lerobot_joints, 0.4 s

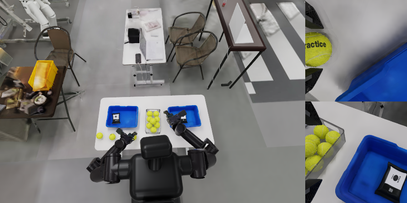R joints -18 -35 43 -108 -120 -20 -66, 469 -151 199, 41 14 -90, -81 -40 -43, 100. L joints -3 37 -39 -91 110 6 47, 349 188 26, 29 -17 -94, 67 -67 32, 77. Camera -81 14 1602, 46 -2 -89, -6 -100 0
{"right_j1.pos": -18.5, "right_j2.pos": -35.3, "right_j3.pos": 42.6, "right_j4.pos": -108.1, "right_j5.pos": -120.4, "right_j6.pos": -19.6, "right_j7.pos": -66.3, "right_grip.pos": 96, "left_j1.pos": -3.1, "left_j2.pos": 37.1, "left_j3.pos": -39.0, "left_j4.pos": -91.1, "left_j5.pos": 109.7, "left_j6.pos": 6.1, "left_j7.pos": 46.9, "left_grip.pos": 74}

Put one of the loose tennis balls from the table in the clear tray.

{"right_j1.pos": -14.5, "right_j2.pos": -44.1, "right_j3.pos": 36.0, "right_j4.pos": -113.4, "right_j5.pos": -126.6, "right_j6.pos": -16.6, "right_j7.pos": -63.6, "right_grip.pos": 96, "left_j1.pos": -3.1, "left_j2.pos": 37.2, "left_j3.pos": -38.9, "left_j4.pos": -91.5, "left_j5.pos": 109.8, "left_j6.pos": 6.1, "left_j7.pos": 47.1, "left_grip.pos": 49}
